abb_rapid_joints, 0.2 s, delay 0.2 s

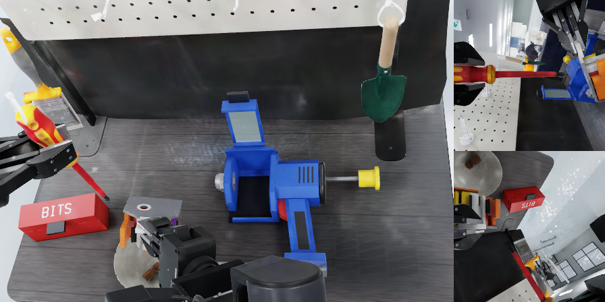R joints -49 -34 99 -102 -6 20 -19, 419 74 185, 59 73 -35, 64 -15 76, 7. L joints -58 73 -92 -113 -108 12 14, 460 147 346, 54 -82 -22, 80 57 -16, 24. Camera 154 -200 856, 49 23 -84, 12 -97 -19
T_ROB_R: MoveAbsJ [-48.6,-34.1,99.3,-102.3,-6.5,19.5,-19.4], vmax, fine, tool0;
T_ROB_R: g_MoveTo 7.1;
T_ROB_L: MoveAbsJ [-57.9,73.3,-91.8,-112.5,-107.5,11.6,13.6], vmax, fine, tool0;
T_ROB_L: g_MoveTo 24.2;

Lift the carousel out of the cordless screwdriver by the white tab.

T_ROB_R: MoveAbsJ [-49.8,-32.4,106.2,-97.8,8.6,17.5,-23.4], vmax, fine, tool0;
T_ROB_R: g_MoveTo 0.0;
T_ROB_L: MoveAbsJ [-57.6,72.7,-92.2,-109.6,-108.0,12.9,19.4], vmax, fine, tool0;
T_ROB_L: g_MoveTo 0.0;
